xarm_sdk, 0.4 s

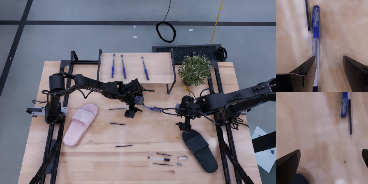R -12 -195 102, 9 41 -91, 98 -20 1, 80. L 58 -8 33, -17 -61 -77, -95 31 -4, 33. Camera -300 20 1051, 41 -1 -91, 0 -100 1
right.set_servo_cartesian([-12.0, -195.1, 102.1, 179.3, -24.9, 79.0])
right.set_gripper_position(850)
left.set_servo_cartesian([58.4, -7.8, 32.9, -177.0, -39.3, -109.9])
left.set_gripper_position(347)

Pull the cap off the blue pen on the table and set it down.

right.set_servo_cartesian([-12.2, -195.3, 102.1, 179.3, -24.9, 79.1])
left.set_servo_cartesian([74.7, -17.9, 22.1, -176.4, -39.1, -109.7])
left.set_gripper_position(352)
